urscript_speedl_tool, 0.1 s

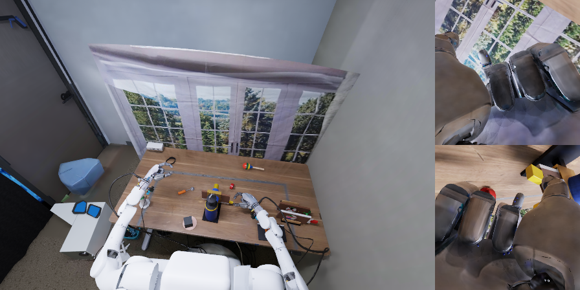R 163 1196 611, -69 72 12, -18 -1 -98, 34, tips -47 -147 227, -42 -189 227, -17 -148 123, 4 -150 118, 19 -160 112. L -260 979 710, 91 34 25, -27 1 96, 32, tips -69 139 224, -69 181 224, -34 144 124, -13 145 122, 3 152 113. Camera 1280, 3 72 69, 100 -4 0

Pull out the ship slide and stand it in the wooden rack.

speedl(in_tool([-0.101, 0.020, -0.090, -0.08, 0.90, -0.05]), a=5) # right
rq_move(159) # right
set_thumb([0.000, 0.000, 0.000]) # right
set_index([0.000, 0.000, 0.000]) # right
set_middle([0.000, 0.000, 0.000]) # right
set_ring([0.000, 0.000, 0.000]) # right
set_little([0.000, 0.000, 0.000]) # right
speedl(in_tool([0.000, 0.000, 0.000, 0.00, 0.00, 0.00]), a=5) # left
rq_move(163) # left
set_thumb([0.000, 0.000, 0.000]) # left
set_index([0.000, 0.000, 0.000]) # left
set_middle([0.000, 0.000, 0.000]) # left
set_ring([0.000, 0.000, 0.000]) # left
set_little([0.000, 0.000, 0.000]) # left
